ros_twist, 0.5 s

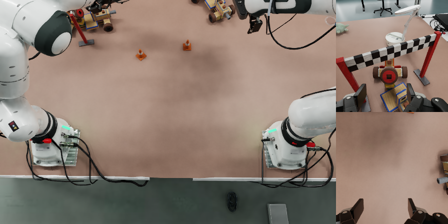R 466 -348 186, 0 0 -100, 97 24 0, 77. L 569 373 202, 16 80 -58, 98 -20 1, 70. Camera -264 -1 1123, 31 1 -95, 1 -100 0

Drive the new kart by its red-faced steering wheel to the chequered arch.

finished: true
